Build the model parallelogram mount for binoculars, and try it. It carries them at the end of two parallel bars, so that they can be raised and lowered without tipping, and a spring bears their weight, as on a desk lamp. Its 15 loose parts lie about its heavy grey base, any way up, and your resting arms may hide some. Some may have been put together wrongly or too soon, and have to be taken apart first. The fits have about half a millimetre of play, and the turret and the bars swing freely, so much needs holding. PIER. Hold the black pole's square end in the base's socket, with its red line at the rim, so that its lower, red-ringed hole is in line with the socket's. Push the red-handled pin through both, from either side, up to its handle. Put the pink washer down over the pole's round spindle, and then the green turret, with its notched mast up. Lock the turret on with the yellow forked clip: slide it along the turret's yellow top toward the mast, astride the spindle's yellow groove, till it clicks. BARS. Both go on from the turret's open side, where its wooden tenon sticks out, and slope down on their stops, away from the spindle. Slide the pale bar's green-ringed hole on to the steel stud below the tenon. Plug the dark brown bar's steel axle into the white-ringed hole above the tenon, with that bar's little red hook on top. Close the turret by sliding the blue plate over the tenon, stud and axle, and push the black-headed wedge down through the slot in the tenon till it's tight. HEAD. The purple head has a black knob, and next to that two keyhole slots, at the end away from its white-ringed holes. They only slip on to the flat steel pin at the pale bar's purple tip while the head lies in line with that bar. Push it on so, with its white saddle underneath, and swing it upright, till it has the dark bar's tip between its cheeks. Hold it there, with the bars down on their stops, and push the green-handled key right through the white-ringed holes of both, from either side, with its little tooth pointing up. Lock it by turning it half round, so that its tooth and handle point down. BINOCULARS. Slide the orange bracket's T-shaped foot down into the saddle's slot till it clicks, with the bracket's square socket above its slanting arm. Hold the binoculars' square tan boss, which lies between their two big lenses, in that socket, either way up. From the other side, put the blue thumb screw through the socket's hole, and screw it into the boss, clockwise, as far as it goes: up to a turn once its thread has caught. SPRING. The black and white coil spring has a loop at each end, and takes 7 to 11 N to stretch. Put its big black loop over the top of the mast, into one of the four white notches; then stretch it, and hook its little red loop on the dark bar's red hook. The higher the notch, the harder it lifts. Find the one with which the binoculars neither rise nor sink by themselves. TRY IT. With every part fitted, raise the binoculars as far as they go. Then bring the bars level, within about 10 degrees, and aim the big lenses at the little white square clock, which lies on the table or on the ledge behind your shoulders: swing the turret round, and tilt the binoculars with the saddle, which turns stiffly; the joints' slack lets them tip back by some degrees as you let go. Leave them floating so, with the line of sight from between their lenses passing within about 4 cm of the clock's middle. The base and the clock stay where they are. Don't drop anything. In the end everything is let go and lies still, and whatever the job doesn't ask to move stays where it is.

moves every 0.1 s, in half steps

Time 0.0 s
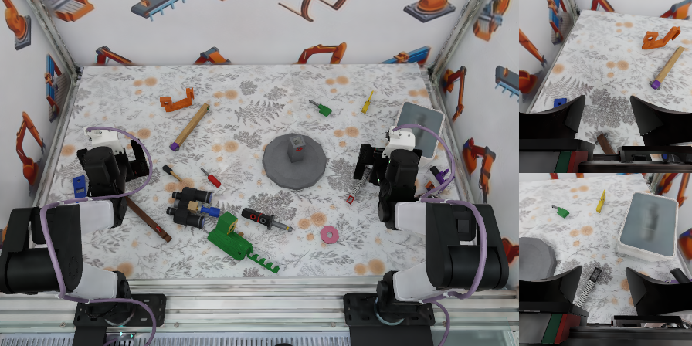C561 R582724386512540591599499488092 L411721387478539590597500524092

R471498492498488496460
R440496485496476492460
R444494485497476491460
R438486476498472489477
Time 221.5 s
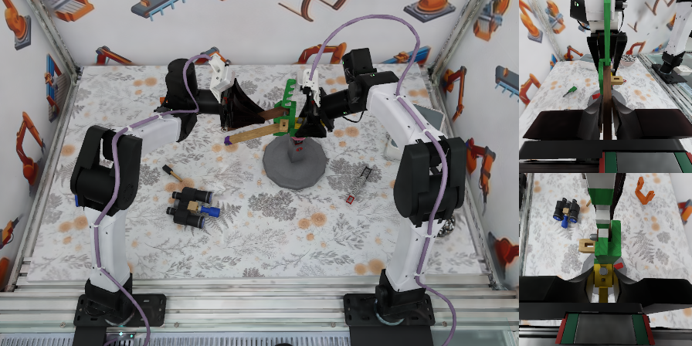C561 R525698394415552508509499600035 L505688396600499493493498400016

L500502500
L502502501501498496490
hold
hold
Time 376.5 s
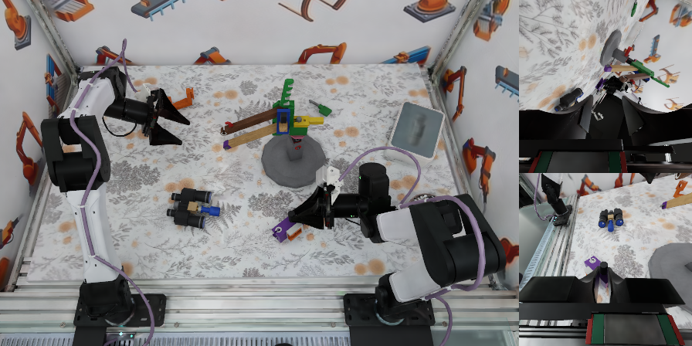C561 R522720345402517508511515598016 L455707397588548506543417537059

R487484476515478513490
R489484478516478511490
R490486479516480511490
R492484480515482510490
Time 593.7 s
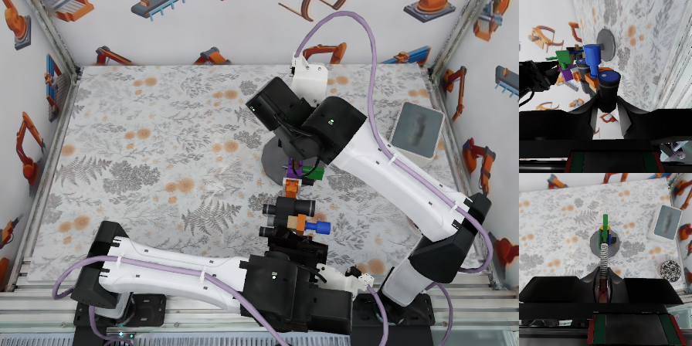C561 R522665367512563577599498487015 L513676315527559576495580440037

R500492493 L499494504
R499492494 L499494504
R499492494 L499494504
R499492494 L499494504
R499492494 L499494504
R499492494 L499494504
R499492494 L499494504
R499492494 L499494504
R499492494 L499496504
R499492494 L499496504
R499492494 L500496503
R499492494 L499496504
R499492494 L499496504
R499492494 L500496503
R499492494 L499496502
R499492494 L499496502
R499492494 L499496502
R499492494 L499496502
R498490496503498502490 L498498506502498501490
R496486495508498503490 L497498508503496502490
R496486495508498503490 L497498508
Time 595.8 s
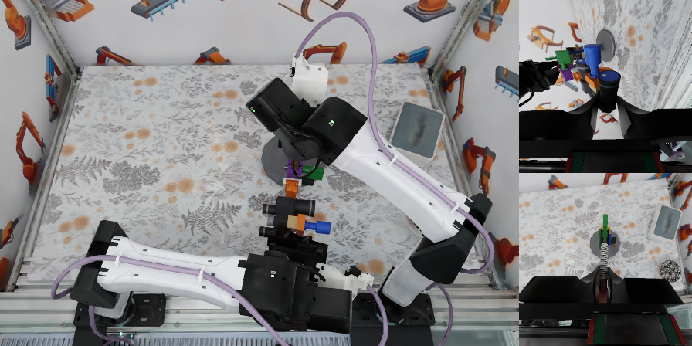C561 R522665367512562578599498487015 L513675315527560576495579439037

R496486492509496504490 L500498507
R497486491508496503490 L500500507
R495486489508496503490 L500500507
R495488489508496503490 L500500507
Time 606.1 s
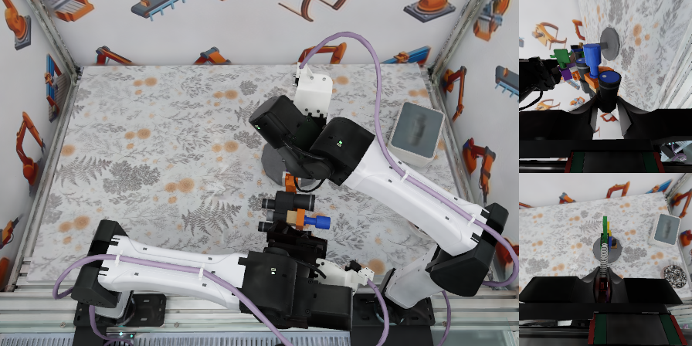C561 R522663365509552585599502488015 L513673317526557578497581442037

R494520498493496495490 L502512494
R495520497492496497490 L502512494
R495520497492496497490 L502512494
R495520497492496497490 L502512494
R493518495492496497490 L502512494
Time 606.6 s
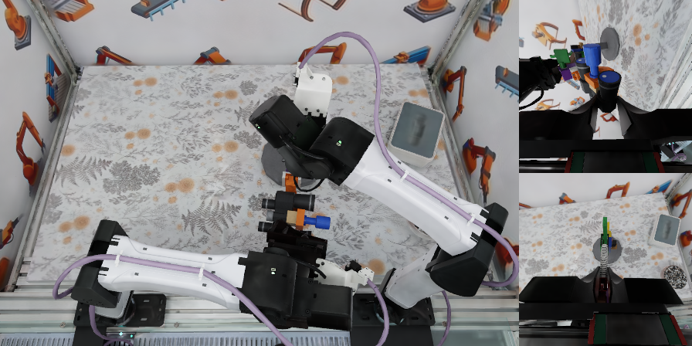C561 R522663366509552585599502488015 L513673317526557578497581442037

R493516495492496497490 L502512494
R493516495492496497490 L502512494
R493516495492496497490 L502512494
R493516495494496498490 L502512494
R493514495494496498490 L502512494
R493516495494496498490 L502512494
R493516495494496498490 L502512494
R493516495494496498490 L502512494
R493516495494496498490 L502512494
R495512497494498498490 L502512494
R497508498496498499490 L502512494
R497506498498498499490 L502512494
R498504499 L502512494
R498504499498500499518 L502512494
R498504499498500499518 L502512494
R500504500498500499515 L502512494
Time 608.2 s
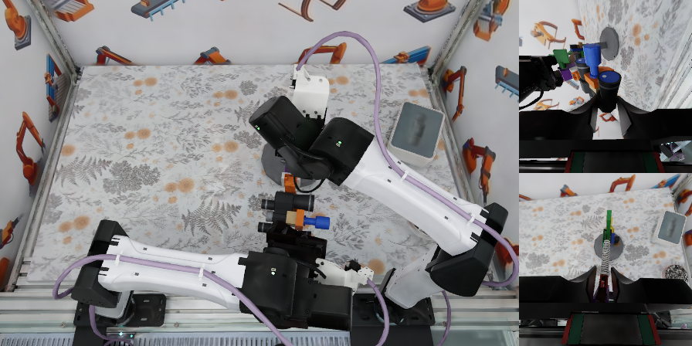C561 R520666363504557582600502493031 L513673317526557578498581442037

R510494510507506497500 L503512495
R518484520513512495500 L505512493495504504490
R520482524515514496500 L505512493496504502490
R520482524515514496500 L505512493496504502490
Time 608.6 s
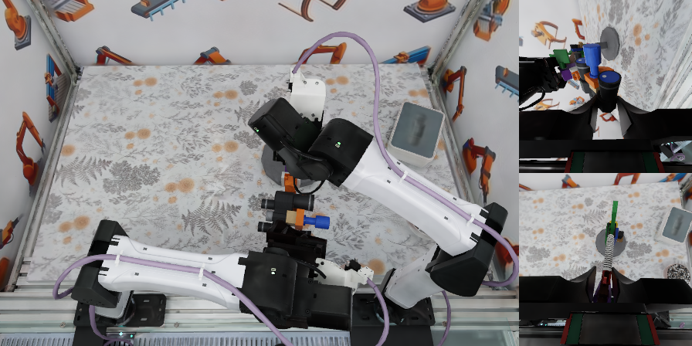C561 R519666362503559581600502495032 L513673317526557578498581442037

R520482521515514496500 L505512493496504502490
R520478514512514494500 L505512493496504502490
R521476505509512494500 L505512493
R517470500506510495500 L503512495
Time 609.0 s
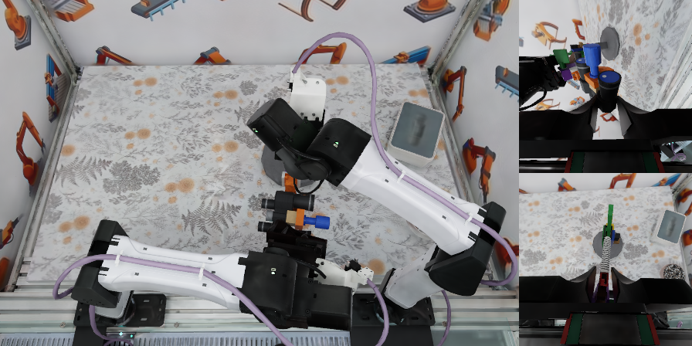C561 R521666363507558582600499493032 L513673317526557578497581442037

R516462494507510497500 L502512494
R515456493507508500500 L502512494
R514456490507508500500 L502512494
R513458492507508500500 L502512494
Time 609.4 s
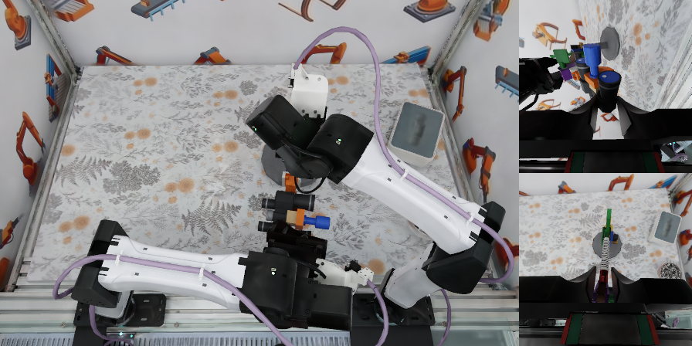C561 R521662362507557582600499492032 L513673317526557578496581442037

R513460492506508499500 L502512494
R511462491506508499500 L502512494
R511464491504506501500 L502512494
R511464491504506501500 L502512494
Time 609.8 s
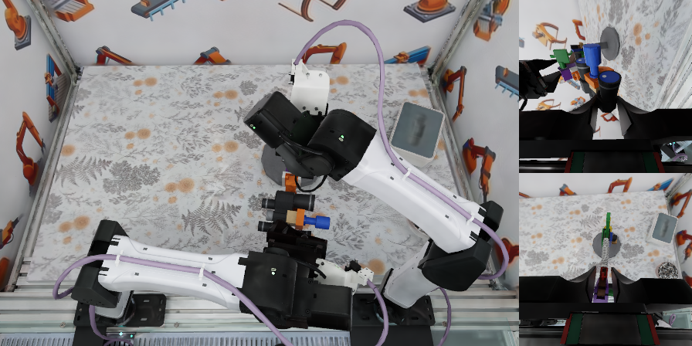C561 R521659361508557582600498492032 L513673317526557578496581442037

R511464491504506501500 L502512494
R505460493506506502500 L502512494
R501460496508506503500 L502512494
R504468498508506503500 L502512494
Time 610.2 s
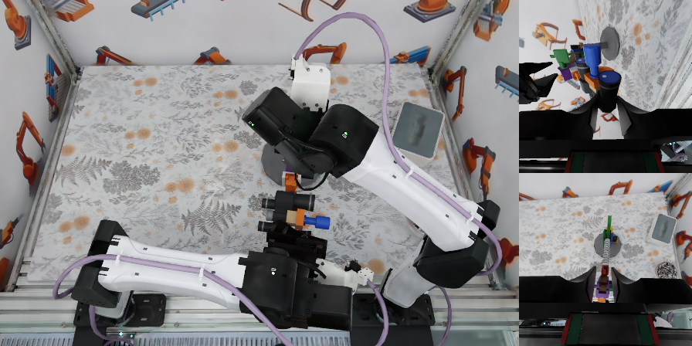C561 R520655360507556582600500492032 L513673317526557578496581442037

R508476499508506503500 L502512494
R510482500506506502500 L502512494
R509482501506506502500 L502512494
R509482501506506502500 L502512494
R509482501506506502500 L502512494
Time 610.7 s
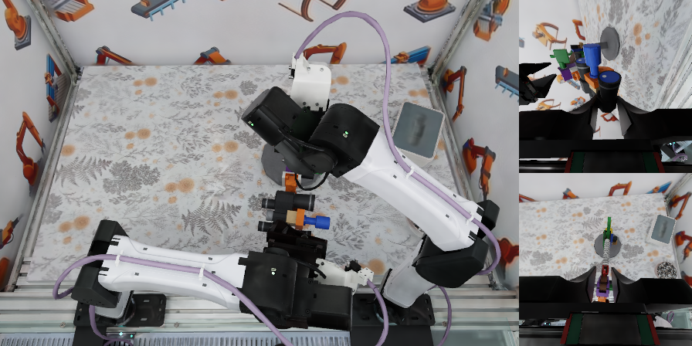C561 R520654359507555583600500491032 L513673317526557578496581442037

R507484500506506502500 L502512494
R504490501 L502512494
R504496501 L502512494
L502512494
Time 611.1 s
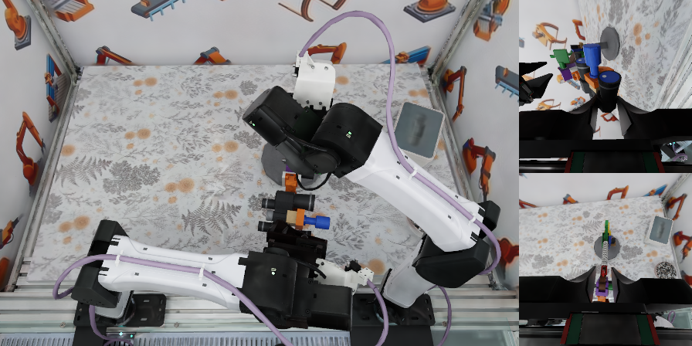C561 R521652359509554584599501489032 L513673317526557578496581442037

L502512494
L502512494
L502512494
L498526489497502500490
L493538485500500500490
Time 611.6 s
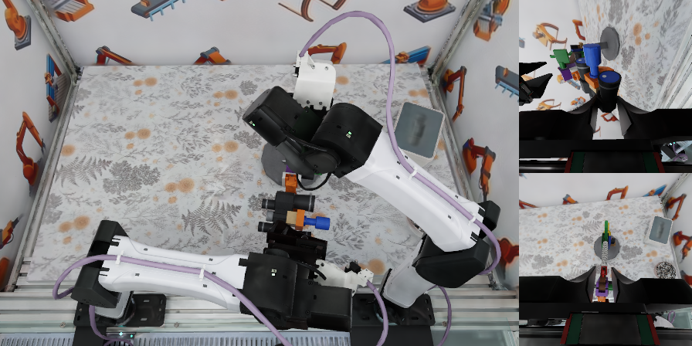C561 R521652359509553584599501489032 L513674316526556578495582443037

L491552481
L491558481497500498490
L490558486
L491552491497500493490
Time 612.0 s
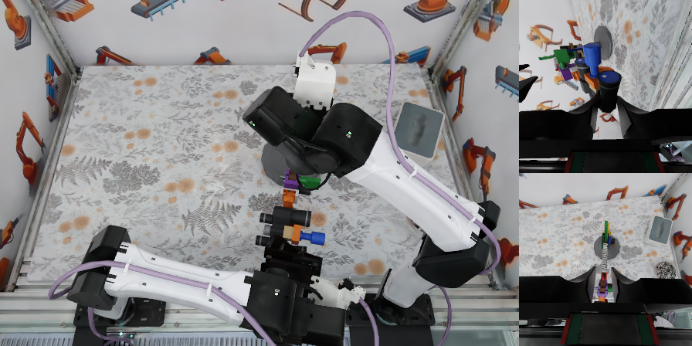C561 R521652359509553584599501489032 L511685313525557578492582443037

L495532497499500492490
L494520501499500492490
L496508502501500488490
L496504502501500488490
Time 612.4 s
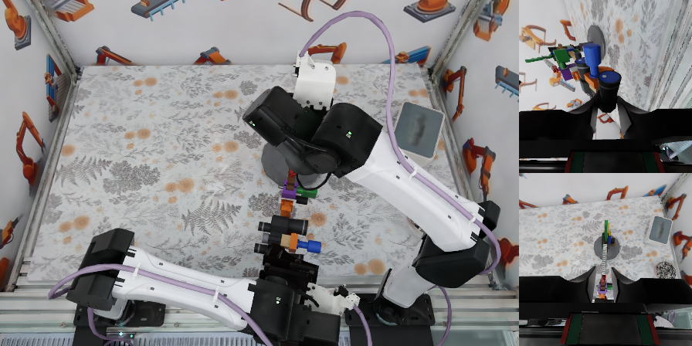C561 R521652359509553584599501489032 L511693312525558577491581442037

L496498502501500488490
L497492505501500488490
L495490504501500488490
L495490504501502488490
